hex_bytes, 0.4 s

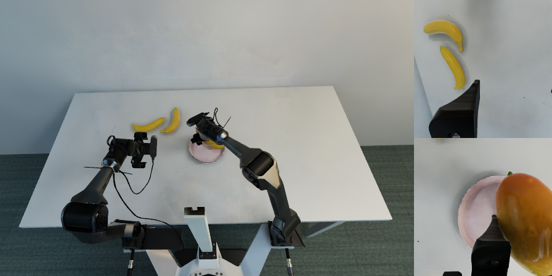R -27 883 575, -2 92 39, 89 -16 43, 60. L -300 851 486, 4 90 44, -4 44 -90, 99. Camera 995, -2 84 54, 100 3 0

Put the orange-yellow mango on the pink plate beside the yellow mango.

71369E933808795765CE9800800800800800800011
